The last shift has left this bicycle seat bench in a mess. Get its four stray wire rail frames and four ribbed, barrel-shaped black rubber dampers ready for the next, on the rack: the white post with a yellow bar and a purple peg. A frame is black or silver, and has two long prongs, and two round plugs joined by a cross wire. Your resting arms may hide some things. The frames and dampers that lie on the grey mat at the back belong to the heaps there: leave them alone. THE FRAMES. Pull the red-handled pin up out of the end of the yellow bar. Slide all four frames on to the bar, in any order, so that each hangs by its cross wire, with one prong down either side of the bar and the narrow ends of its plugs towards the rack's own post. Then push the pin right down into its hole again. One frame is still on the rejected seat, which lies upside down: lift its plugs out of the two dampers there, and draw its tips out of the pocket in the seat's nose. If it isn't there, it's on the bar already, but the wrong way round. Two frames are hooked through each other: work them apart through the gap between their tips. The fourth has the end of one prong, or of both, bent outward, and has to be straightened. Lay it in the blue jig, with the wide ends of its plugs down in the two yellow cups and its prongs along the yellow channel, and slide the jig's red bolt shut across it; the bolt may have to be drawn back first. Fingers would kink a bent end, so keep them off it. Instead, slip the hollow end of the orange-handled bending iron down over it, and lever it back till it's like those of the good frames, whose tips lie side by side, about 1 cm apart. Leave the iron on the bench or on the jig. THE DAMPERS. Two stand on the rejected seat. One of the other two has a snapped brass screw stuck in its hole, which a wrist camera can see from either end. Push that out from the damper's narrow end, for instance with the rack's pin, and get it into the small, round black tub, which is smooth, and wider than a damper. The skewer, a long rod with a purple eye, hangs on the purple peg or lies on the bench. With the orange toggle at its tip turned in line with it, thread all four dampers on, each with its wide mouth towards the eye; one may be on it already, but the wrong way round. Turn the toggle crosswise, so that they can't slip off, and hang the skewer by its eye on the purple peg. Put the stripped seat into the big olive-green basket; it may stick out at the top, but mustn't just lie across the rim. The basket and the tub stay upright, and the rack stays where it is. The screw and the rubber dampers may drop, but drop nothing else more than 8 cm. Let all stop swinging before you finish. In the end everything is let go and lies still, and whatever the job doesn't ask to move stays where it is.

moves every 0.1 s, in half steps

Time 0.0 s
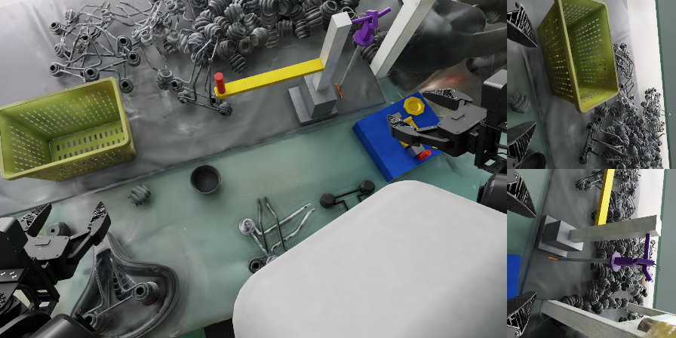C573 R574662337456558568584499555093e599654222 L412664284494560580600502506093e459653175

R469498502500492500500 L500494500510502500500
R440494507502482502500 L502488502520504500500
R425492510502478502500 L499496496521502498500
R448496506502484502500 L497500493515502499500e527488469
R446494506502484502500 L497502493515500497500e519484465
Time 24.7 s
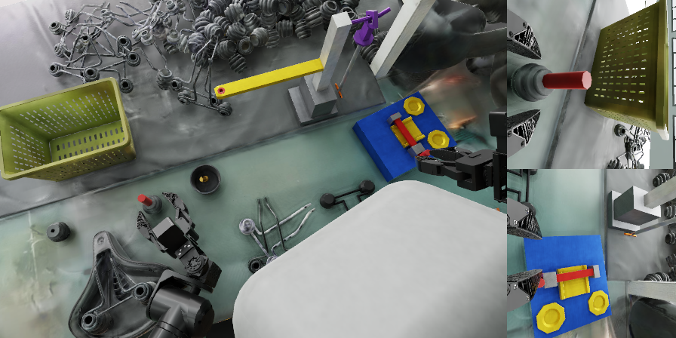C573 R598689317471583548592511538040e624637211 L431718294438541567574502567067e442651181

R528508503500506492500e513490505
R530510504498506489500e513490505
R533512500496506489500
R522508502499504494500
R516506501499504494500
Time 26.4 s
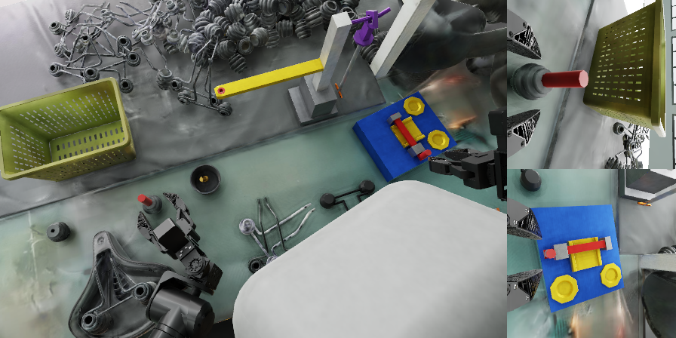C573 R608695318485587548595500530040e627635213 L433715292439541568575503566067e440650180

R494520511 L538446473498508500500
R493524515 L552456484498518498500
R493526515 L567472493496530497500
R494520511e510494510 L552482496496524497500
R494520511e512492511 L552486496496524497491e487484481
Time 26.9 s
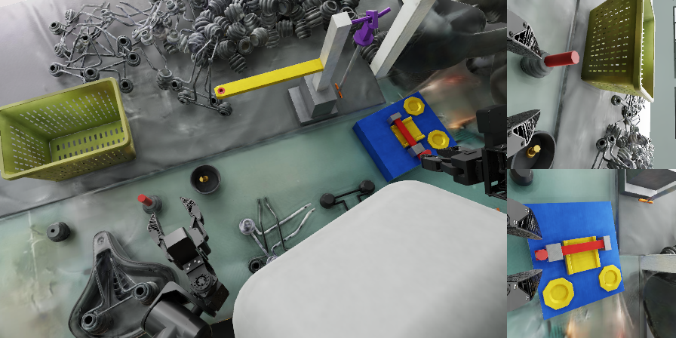C573 R607700322485586548595500530040e628636216 L446706290453543577586503551066e433644175

R496526511 L565486499497530495490e485484483
R495522507 L544488496496520497492
R497508506 L547490499496520497500
L565490499496528497500
L555490501498524498500
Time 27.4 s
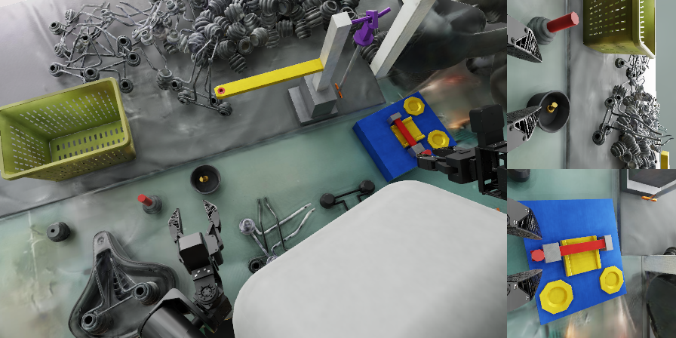C573 R606703323485587548595500530040e628636217 L461704289472547584595502530058e429641173

R500500500500500498460e512490502 L555492501498522498500
R500500500500500498460e514488503 L567494501496526497500
R501502496498500500471 L561494502496524497500
R499502496498500502485 L561494502498522498500e502502498
R499502496500500502485 L569496501496526497500e506504499
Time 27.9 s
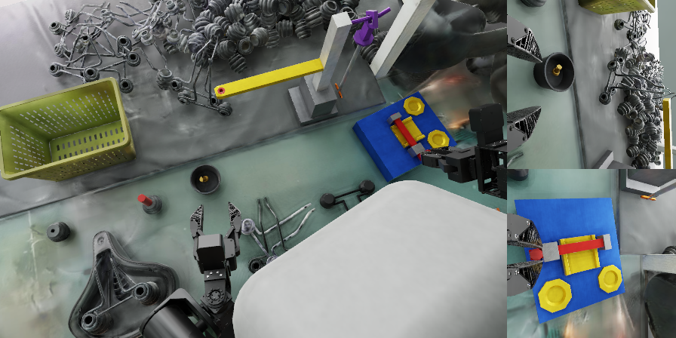C573 R606703323485586548595499530016e630634218 L478703289492550586600501508058e427640174

R499502496500500502485 L563496500496522497500
R499502496 L558496503498522498500
R498502498e512490502 L571498502497526495500
R498502498e512488502 L563498500496524497500
R508504481 L565498502498524498500
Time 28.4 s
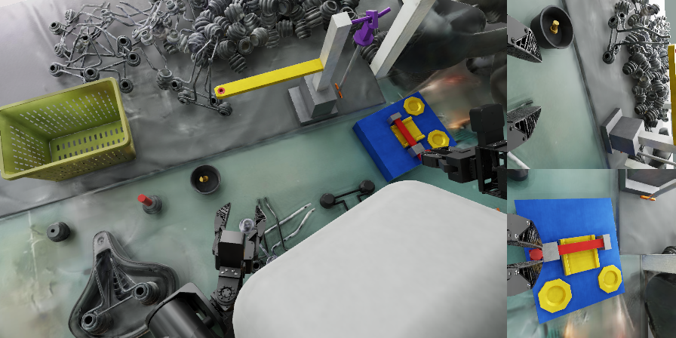C573 R606703323485586548595500530016e631632217 L494703289512553584599499486058e428642177

R515504464 L571502502499526496500
R518504459 L563502500497522495500
R521504457 L561506500496524497500e515514515
R521504455 L571506502496528497500e517518520
R518504459 L554506504498520498500
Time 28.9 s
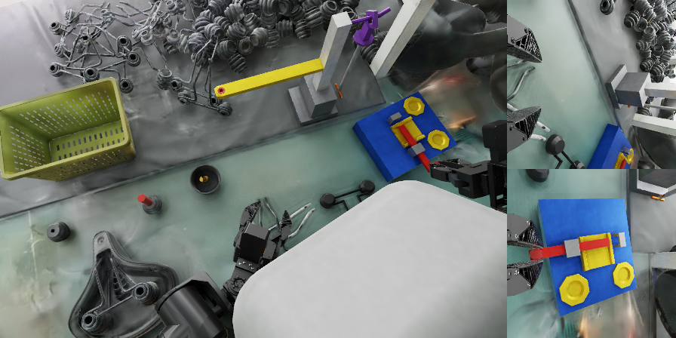C573 R611703315485586549595500531016e632626207 L512704289533554577593495464058e430645183

R521504457 L554508504498522498500
R524504452 L567516499496528497500
R518504459 L552508504498522498500
R521504457 L551512502496524497500
R524504452 L561520500496530497500
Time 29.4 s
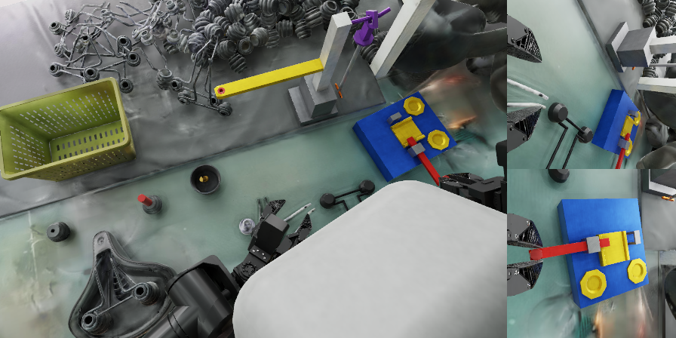C573 R615703306484586549595500531016e632620199 L527708288551555566582491444058e432648191

R518504461 L546514503498520500500
R509504477 L546516503498522500500
R502504488 L557518499496528497500
R502504492 L542516504498520498500e521512529
R502504492498500500525 L520506504500508500500e515508509
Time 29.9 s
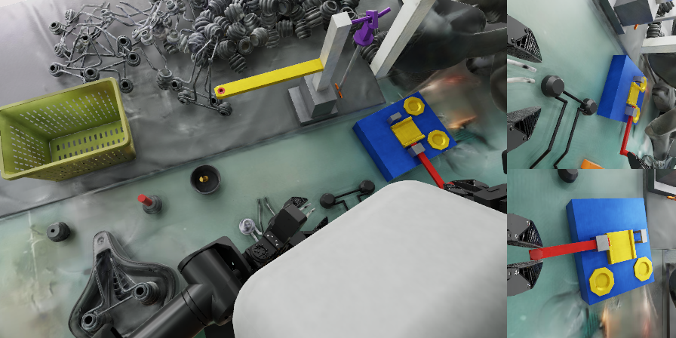C573 R617703302485586548595500531017e632617195 L539712288563556554570489429058e436651200

R502504492498500500525
R501502494498500500521
R498502498500500500508
hold
hold
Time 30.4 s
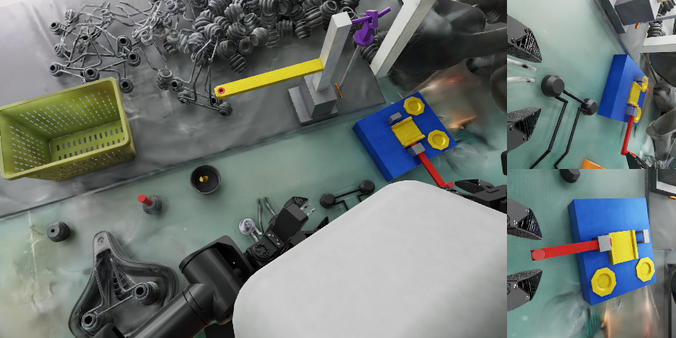C573 R617703302485586548595500531039e632617195 L539712288563556553570489429058e437651200

hold
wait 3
R504484491
R505472485
R507470485
R505474487
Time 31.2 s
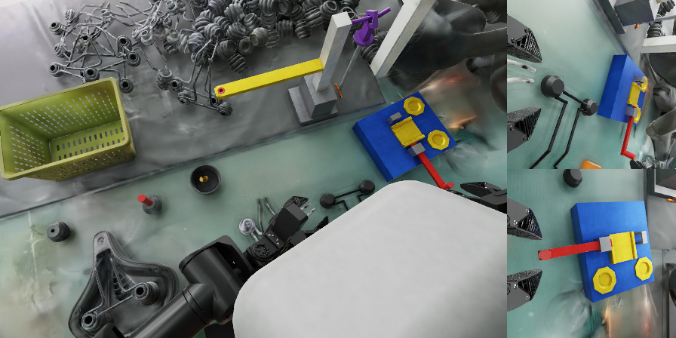C573 R618699299485586548595500531039e631614192 L539712289563556554570489429058e437651200

R504478489
R504482493e494498491
R503486494e493500493
R502488498
R503488496
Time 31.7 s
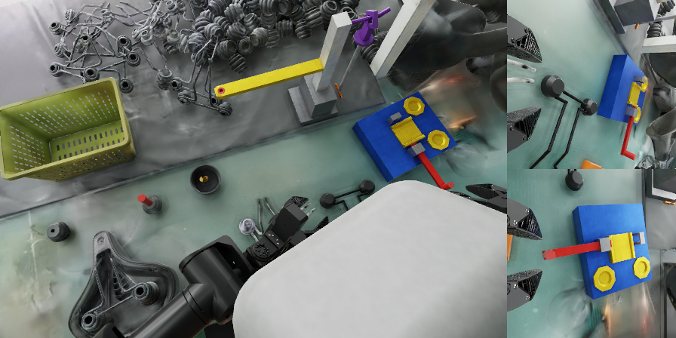C573 R619695297485586548595499531039e630613189 L539712288563556554570489429058e437651200

R501488494
R501488494
R501492496
hold
hold
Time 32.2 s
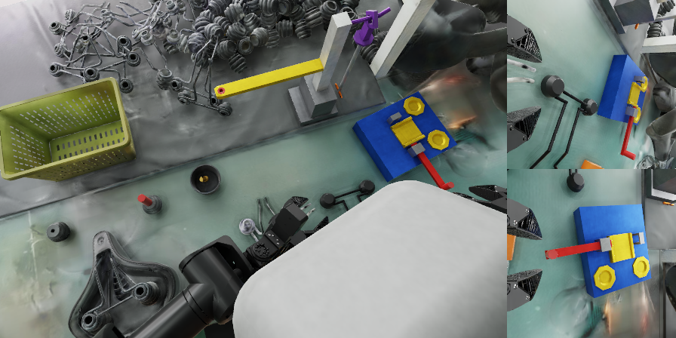C573 R619694296485586548595499531039e629611188 L539712288563556554570489429058e437652200

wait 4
L516512511498502498500
L529524520
L528524522
L524522513
L520516512
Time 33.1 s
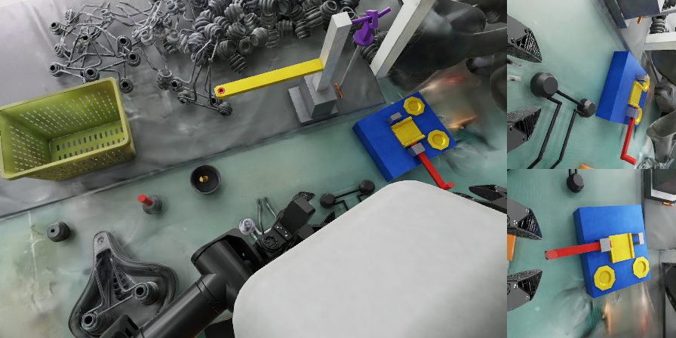C573 R619694296485586548595500531039e629611188 L545716293564556553569487429058e443654204

L517514509
L513510509
L509510506
L509508506
L509508506
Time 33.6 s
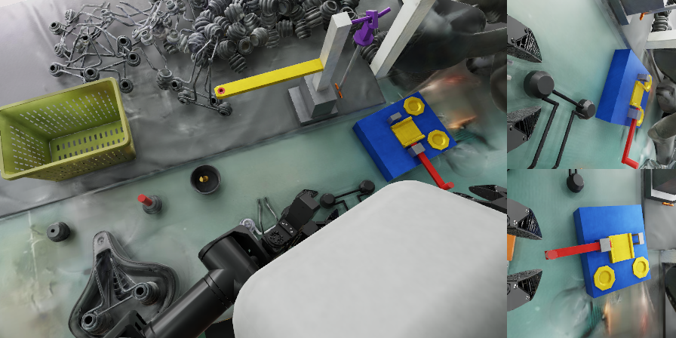C573 R619694296485586548595500531039e629611188 L548719295564556553569487429058e446655206

L509508506
L507508505
L506504503
hold
hold
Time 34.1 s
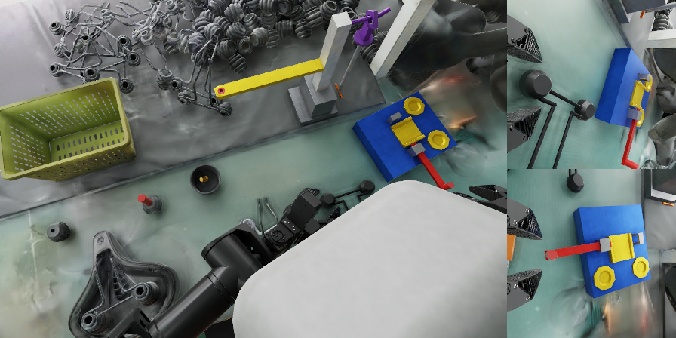C573 R619694296485586548595500531039e629611188 L549720296564556553569487429058e447655207

hold
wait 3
L500500500498500500460
L500500500498500500460
L500500500500500498460
L500498502500500498460
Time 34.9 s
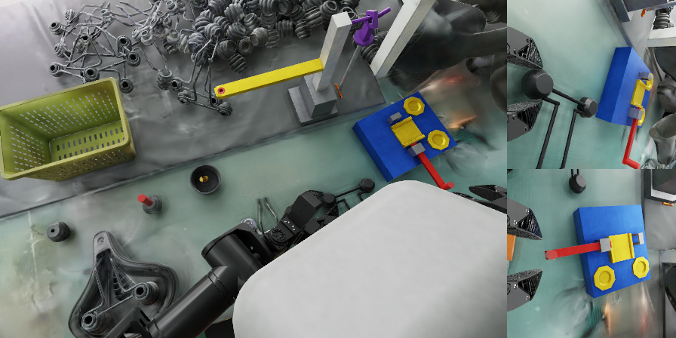C573 R619694296485586548595500531040e629611188 L549720295564556552569487429041e447655207

L500498502500500500460
L500498500500500500460
R479484502508500514500 L500468500
R456466506515500527500 L500440500
R457462502517502530500 L498422508500500492490
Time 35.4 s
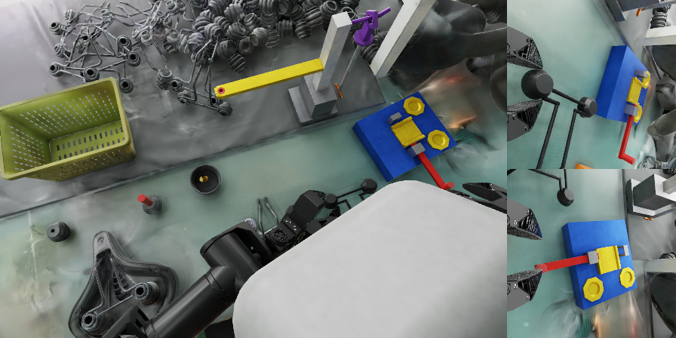C573 R612688297473580554594510532040e625611184 L549714294565556551568486428041e445655207

R457462502517500530500 L492426511496500487490
R455466501514500531500e478484475 L481446513490500478490
R453468503516500532500e483484480 L477458512486502467490e481494484
R449472498516500532519 L467470512484500466490e481494482
R445476497514500531519 L466474510484500466490
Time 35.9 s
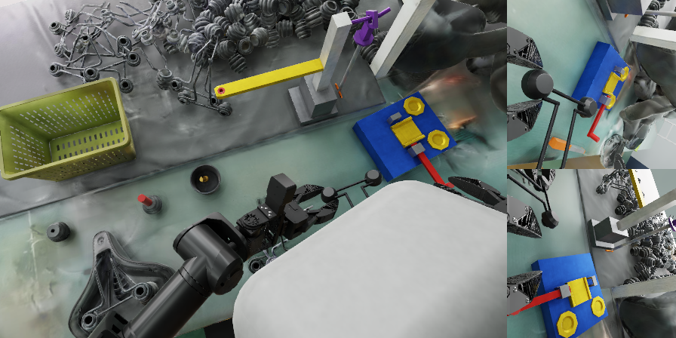C573 R598678298452559565588531536049e619609178 L546701295579543543559461430041e440653205

R442474503514500531514e488496489 L467470512484500466490
R438474506516500534505e497496495 L465470512482500466490
R437482498514498531500 L465466512484502466490
R437482500516500532500 L465466513484502466490
R436480506518500534500e491520504 L465466513484502466490
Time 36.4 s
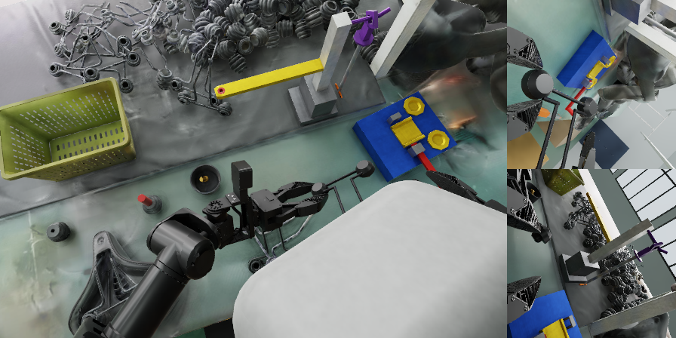C573 R582670300438531572576549544058e613612176 L539693296591522534540434437041e437651205

R436482506516500534500e502518511 L464464515484500466490
R433490499514496531500 L465466513484500466490
R432488503516498534500 L467466512484502466490
R436490506516500534500e488544520 L471468513482502466490
R438490506516500532500e495542526 L473468513482502466490e516506513
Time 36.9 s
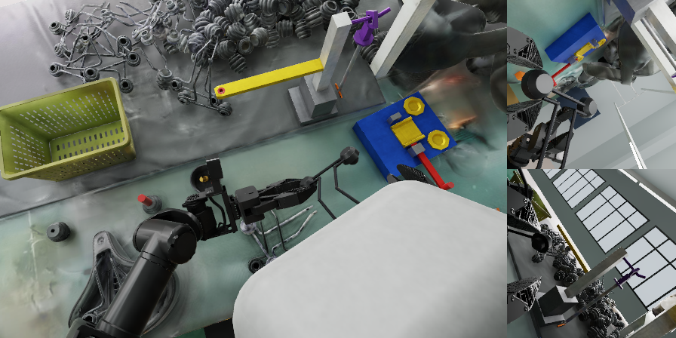C573 R566665301433500574559561553058e610620179 L531685297595497530514415448041e437651207

R436498502516496532500 L473470511484502466490e520508514
R442500505516498534500 L473468513484500466490
R466502506508500520500e501532527 L484482509490500480490
R471504504509500518500e514526531 L492492509497500493490
R464506499510496520500 L497492506
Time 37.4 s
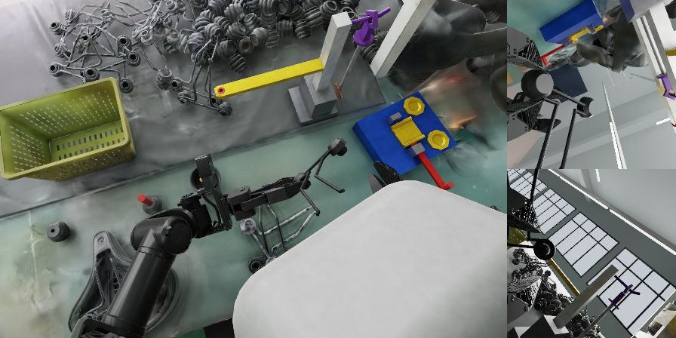C573 R556664301435476572543566562058e608630185 L528681298594484529498410457041e440652210

R461508503508496520500 L499492504
R481502504506500511500 L500492502
R485504503504500509500e519514528 L500492502
R483504503506500509500e528514534 L500492502
R476508499504496509500 L500492502
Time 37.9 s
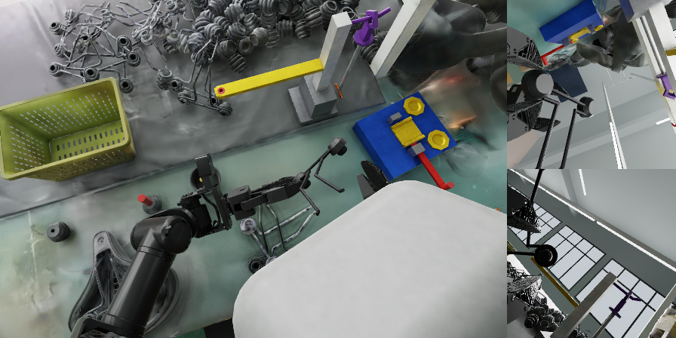C573 R551665302438464570536566566058e607636192 L528681298594483529498410456041e440652210

R480504500502498509500 L500494502
R487502502503500507500 L498496502
R488502500505500507500e519512528
R487502502505500507500e526512536
R480506498501496504500
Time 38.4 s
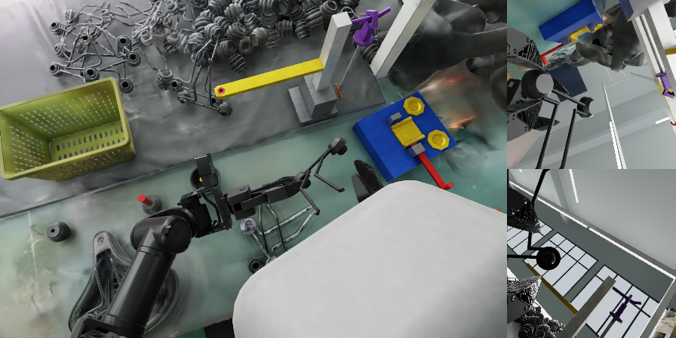C573 R548665302440458568531566568058e608640197 L528680298594483529497410456041e440652210

R488504500
hold
hold
hold
R486494518496502501500
R475488532491502502500
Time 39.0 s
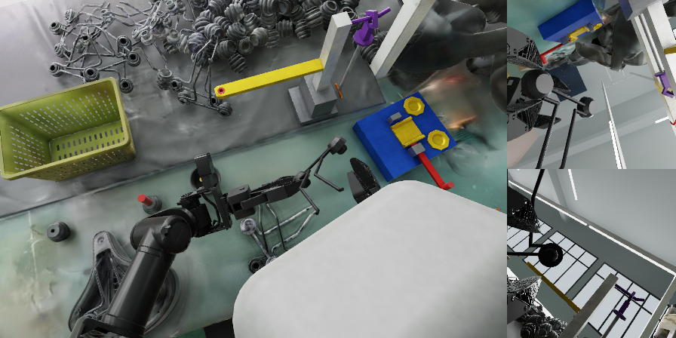C573 R546665305441459570531568566058e608640198 L527680298594483529497410456041e440652210

R471480531493502503500
R477484524496502501500e519504520
R480488519496502501500e524502525
R481490513
R486490509
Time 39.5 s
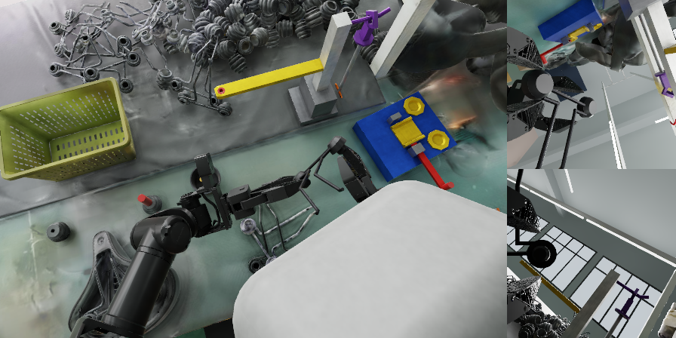C573 R541662311443462573532571562058e611641201 L527680298594483529497410456041e440652210

R490492510
R490494508
R490494508e515502519
R490494508e518502522
R489494506
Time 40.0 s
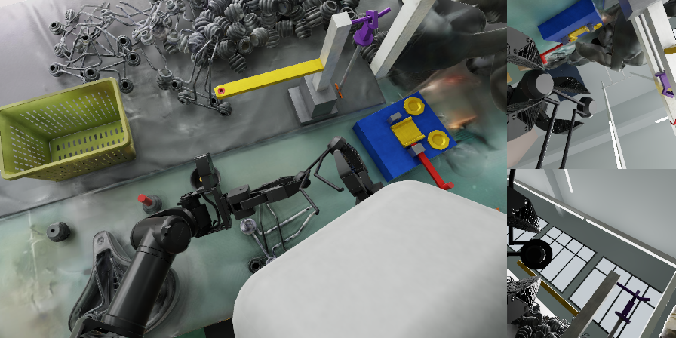C573 R539661313443461573532571563058e612642204 L527680298594483529497410456041e440652210

R493498505
R498498502500498500460
R498498500500498498460
R498498500500500498460
R500500500500500500460
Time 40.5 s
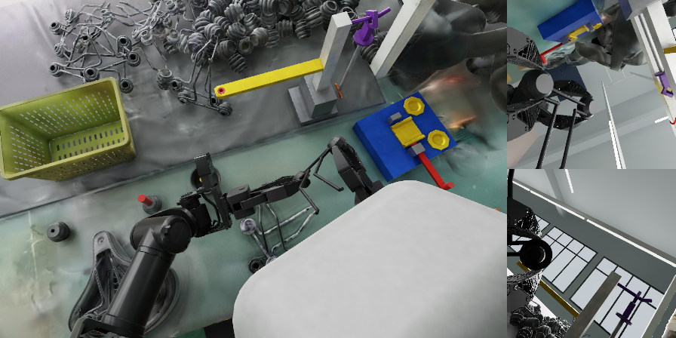C573 R539660313443462572532571563041e613642205 L527680298594482530497410456041e440652210

R500500500500500500460
R500500500500500500460
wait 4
L502502500500500500518
L502502500500500500518
L500502500500500500515
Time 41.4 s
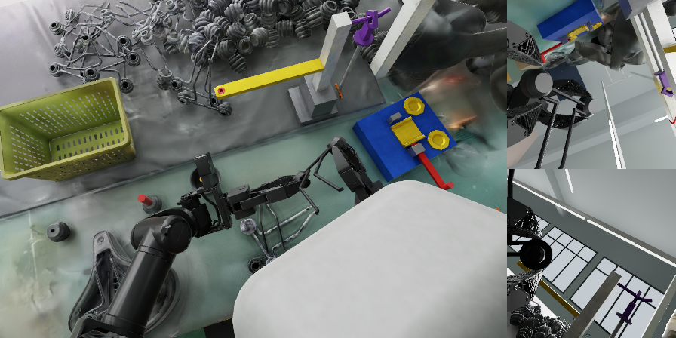C573 R539660313443462572532571563041e613642205 L527680298594482529497410456053e440652210

L500502500500500500507
hold
hold
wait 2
L471504490504502503500
L445506481505504505500
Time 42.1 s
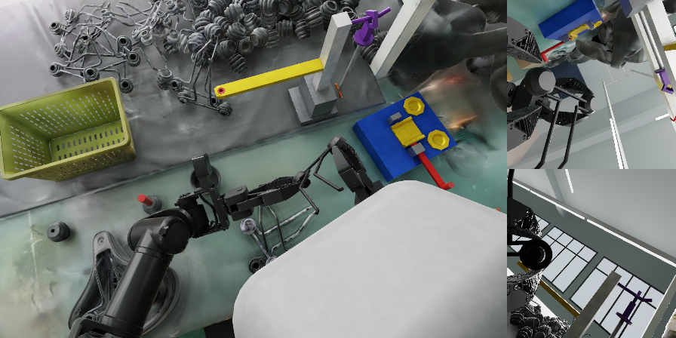C573 R539660313443462573532571563041e614642206 L524680297594482528496411455056e438651210

L429508480505504507500
R516508511496486491490 L442490483514512511500
R532518523489472484490 L456478483523520519500
R545516531490470480490 L460474484525524519511
R541516528490470480490 L459480480525524519511
